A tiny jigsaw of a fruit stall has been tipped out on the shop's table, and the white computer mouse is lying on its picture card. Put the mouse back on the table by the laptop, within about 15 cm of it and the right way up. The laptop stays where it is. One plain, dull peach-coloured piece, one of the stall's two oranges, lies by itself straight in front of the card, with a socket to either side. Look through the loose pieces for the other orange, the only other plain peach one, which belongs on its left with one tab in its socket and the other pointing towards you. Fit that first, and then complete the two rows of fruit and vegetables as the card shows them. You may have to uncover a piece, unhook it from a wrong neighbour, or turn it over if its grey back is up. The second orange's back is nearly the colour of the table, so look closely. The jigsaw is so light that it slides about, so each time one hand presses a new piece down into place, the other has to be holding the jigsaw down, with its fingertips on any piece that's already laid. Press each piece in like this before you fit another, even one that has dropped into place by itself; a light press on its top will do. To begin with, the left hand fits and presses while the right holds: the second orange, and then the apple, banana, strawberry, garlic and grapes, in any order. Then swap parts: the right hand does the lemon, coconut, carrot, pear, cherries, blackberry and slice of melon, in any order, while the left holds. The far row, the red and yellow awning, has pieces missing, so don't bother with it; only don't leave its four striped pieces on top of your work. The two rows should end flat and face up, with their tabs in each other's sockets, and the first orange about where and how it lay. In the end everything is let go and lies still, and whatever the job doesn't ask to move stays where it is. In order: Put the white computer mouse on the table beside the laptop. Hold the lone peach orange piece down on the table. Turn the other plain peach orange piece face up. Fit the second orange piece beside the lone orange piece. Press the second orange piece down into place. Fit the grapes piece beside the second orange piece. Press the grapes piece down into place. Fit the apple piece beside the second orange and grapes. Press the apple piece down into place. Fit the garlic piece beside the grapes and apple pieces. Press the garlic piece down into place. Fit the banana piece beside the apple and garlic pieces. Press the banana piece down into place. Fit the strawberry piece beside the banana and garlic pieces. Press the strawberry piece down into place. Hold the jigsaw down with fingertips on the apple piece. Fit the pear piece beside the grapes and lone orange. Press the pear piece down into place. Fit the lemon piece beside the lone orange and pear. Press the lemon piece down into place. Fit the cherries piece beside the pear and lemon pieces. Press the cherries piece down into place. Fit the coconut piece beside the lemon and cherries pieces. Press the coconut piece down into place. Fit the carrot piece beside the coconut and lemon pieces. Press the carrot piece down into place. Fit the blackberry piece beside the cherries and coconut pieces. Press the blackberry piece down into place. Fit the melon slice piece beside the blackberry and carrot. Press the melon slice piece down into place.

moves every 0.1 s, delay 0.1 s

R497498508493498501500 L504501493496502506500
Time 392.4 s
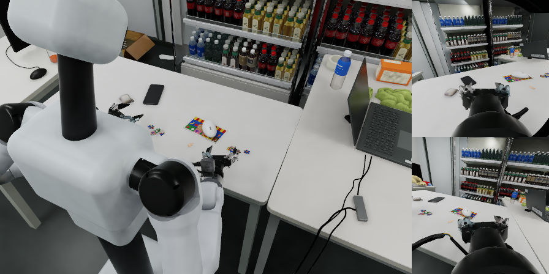C546 R520724455523526594597484480090e496709297 L428723508561529574575510434090e323699386

R495496517485497502500 L508503486492504512500
R492488529485496501500 L513499480493506513500
R489490536487495501500 L515499476493507512500
R492493526493497501500 L512500482495505508500e488487523
R495509523485496499500e642436568 L512500484495505507500e488485530
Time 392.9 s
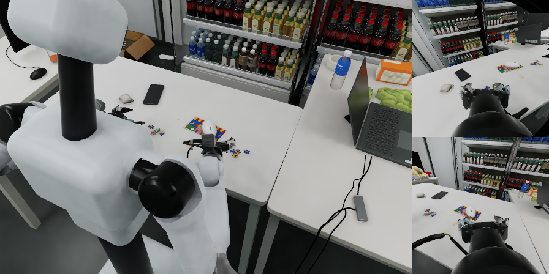C546 R517722466517545588598487488090e514711314 L432726500558550564567515427090e319695394

R494513529481495499500e617429589 L514507477493507511500
R499507524486496498500e575445571 L512502483496505508500
R503505527486496497500e553446569 L512502482495506507500e483457559
R497507532485495500500 L513508477492507510500e485439580
R499500526491496499500 L509504484496506509500
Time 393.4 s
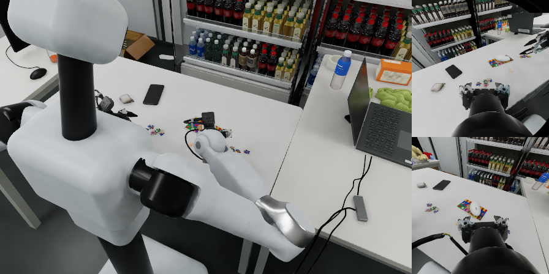C546 R512728477509566574599488499090e555686345 L437729491555565552558515420090e313682415

R499501526491496499500e516458549 L510505481495507508500
R492510528486495502500e514445561 L513509475491508510500e511458558
R499502526492497500500 L508505485496506508500e510465545
R502503526491497500500 L508507482494507508500e515467542
R494512524487495503500e496446551 L510509478492508509500
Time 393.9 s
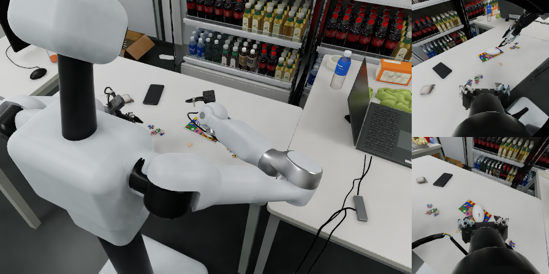C546 R509730490502579561599492508090e562665371 L443732481550578539547513413090e316663441

R500503525492497500500 L507507485494507508500e520468538
R507502518492498499500 L505509484494507509500e523467536
R500507510490496502500e489450533 L507508485494507508500
R504503512492497500500e487450531 L507506488495506506500
R508502509494498499500 L504505492497504504500
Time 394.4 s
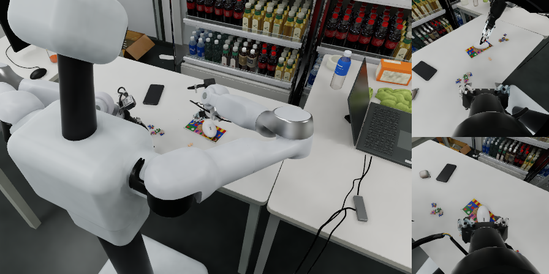C546 R505734498493589545599500517090e559644389 L447735472543587523535507407090e326649459

R505503506497499499500 L503505493496505505500
R503503503 L503505492494506505500e521470520
R500503502e493480509 L503503498495506505500
R499503502e491475511 L501504498496504505500
R504502501 L501503498498502503500
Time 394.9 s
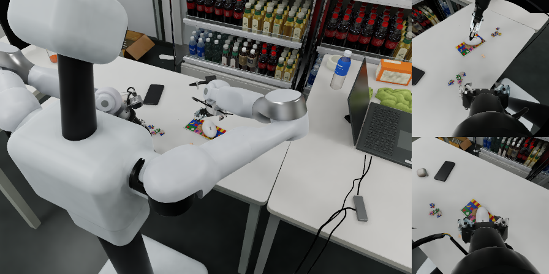C546 R506735500492591541598501518090e555634396 L449737468538592511526501404090e335638467

R503503500 L501503497e512484507
R501503499e493484507 L501504498e511482506
Re491478509 L499504500
R503500500 L499503500
Le503495501
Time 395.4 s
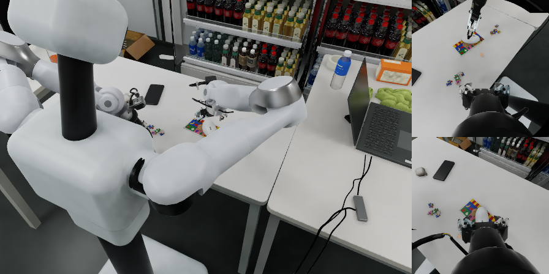C546 R506736500493591542598500518090e552627399 L450739467536593509525500403090e340632470

Le503495501
hold
hold
hold
hold
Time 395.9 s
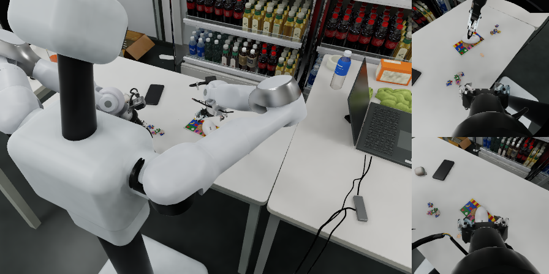C546 R507736500493591541598500518090e552626399 L450739467536593510525500403090e341631470

hold
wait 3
R498513501
R497525502
R498523498
R500515498500501500500e492495509
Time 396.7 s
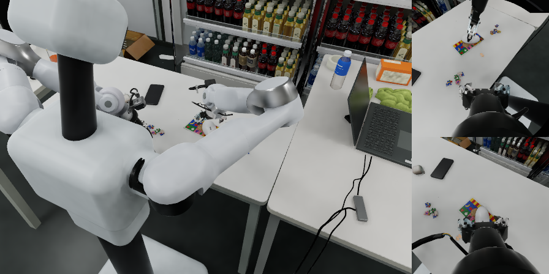C546 R506741501493591542598500518090e551628401 L450739467536593509525500403090e341631470

R501510501e491491509
R502507499499500499462
R503503499499500500462
R501500500500500500473
R501501500500500500491
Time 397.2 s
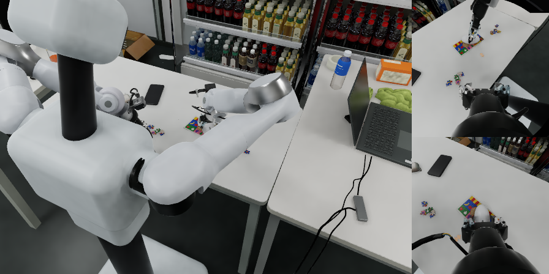C546 R506745501492591542599500517061e548627403 L450739467536593509525500403090e341631470

R501501499500500500493
R501500499500500499493
R500500500500500499493
R500496500
R500491500
R499477500
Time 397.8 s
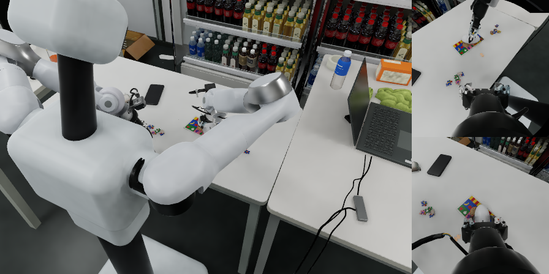C546 R506744501493591541599500517061e548626403 L450739467536593509525500403090e341631470

R500467501e498471495
R499475503e497477498
R500490502
R499501498
hold
